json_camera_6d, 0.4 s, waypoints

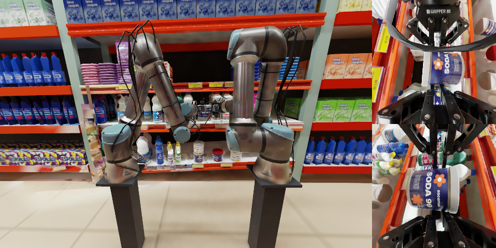R 193 -110 1026, -37 -1 93, -9 -100 -4, 16. L 80 -101 994, 26 -8 96, 8 100 6, 15. Camera 277, -2 -97 -25
{"right": {"position": [0.193, -0.110, 1.026], "rotation": [-0.927, 0.094, -0.363, -0.085, -0.996, -0.041], "gripper": 0.016}, "left": {"position": [0.080, -0.101, 0.994], "rotation": [0.962, -0.062, -0.267, 0.080, 0.995, 0.056], "gripper": 0.015}}

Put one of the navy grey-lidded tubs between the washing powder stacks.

{"right": {"position": [0.192, -0.222, 0.991], "rotation": [-0.941, 0.087, -0.328, -0.076, -0.996, -0.048], "gripper": 0.015}, "left": {"position": [0.080, -0.214, 0.967], "rotation": [0.949, -0.053, -0.312, 0.071, 0.996, 0.048], "gripper": 0.015}}
